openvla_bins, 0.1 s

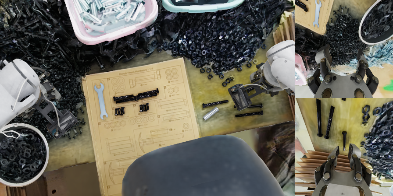R 337 -42 1220, 1 16 99, -42 -90 15, 29. L -281 15 1088, 0 16 99, -74 67 -11, 79. Camera 1242, 0 -16 -99

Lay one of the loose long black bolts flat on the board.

128 128 134 128 128 128 58 128 128 128 128 128 128 169
